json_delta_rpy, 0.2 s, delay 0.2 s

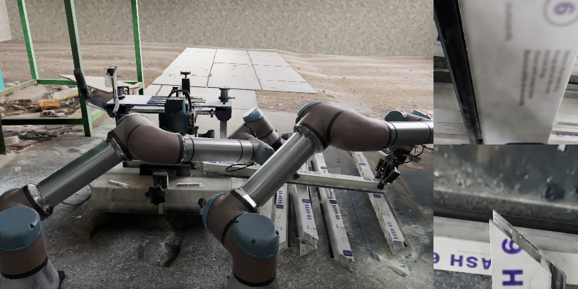R 550 -852 91, 0 35 -94, -100 1 1, 41. L 550 -512 127, 0 -61 -79, 100 0 0, 42. Camera -765 -224 772, 93 2 -37, 3 -100 1

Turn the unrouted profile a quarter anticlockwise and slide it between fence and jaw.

{"right": {"position": {"x": 0.8, "y": 5.0, "z": 9.3}, "grip": 0.01}, "left": {"position": {"x": 0.7, "y": 5.4, "z": 4.3}, "rotation": {"roll": 0.8, "pitch": -0.2, "yaw": -0.1}, "grip": 0.02}}
